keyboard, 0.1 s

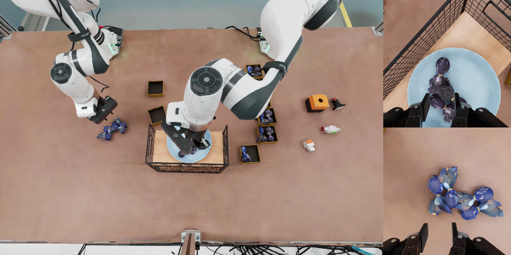R -430 858 387, 0 100 0, -58 0 -82, 38. L -14 696 205, -12 99 -8, -65 -2 76, 40. Camera 934, -2 94 35, 100 2 0

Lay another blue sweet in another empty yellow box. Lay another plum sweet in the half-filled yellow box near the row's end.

R> x1
